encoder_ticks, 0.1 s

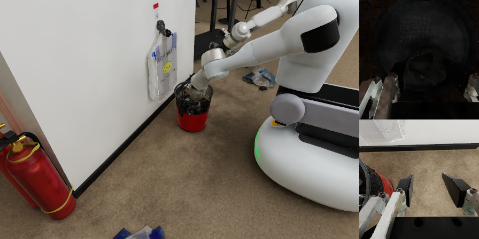R joints 5 31 -58 109 109 -17 52, 536 -229 326, 59 1 -81, 1 -100 0, 48. L joints -5 -83 86 -47 -127 31 -29, 507 22 48, 11 -8 -99, -24 -97 6, 58. Camera 8 1025 983, 39 -65 -65, -86 -51 0
2101,2401,1392,3293,3285,1856,2642,48,1995,1109,3023,1510,603,2400,1716,58

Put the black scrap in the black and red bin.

2101,2401,1392,3293,3285,1856,2642,50,2002,1102,3028,1528,609,2402,1725,17
